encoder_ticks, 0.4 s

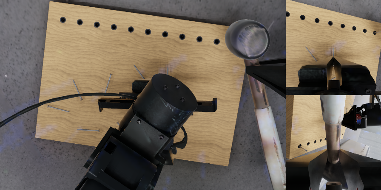R joints -4 123 73 -37 -61 -11, 380 -128 120, 7 87 -49, -16 49 86, 20. L joints -36 120 66 -12 -1 144, 358 -1 48, 31 -22 -93, -1 -97 22, 1. Camera 428 4 708, -14 5 -99, -2 -100 -5
2000,3446,2881,1623,1354,1925,20,1642,3413,2795,1910,2036,3682,1

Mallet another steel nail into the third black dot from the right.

2000,3446,2881,1623,1354,1925,0,1700,3398,2716,2125,2197,3224,0
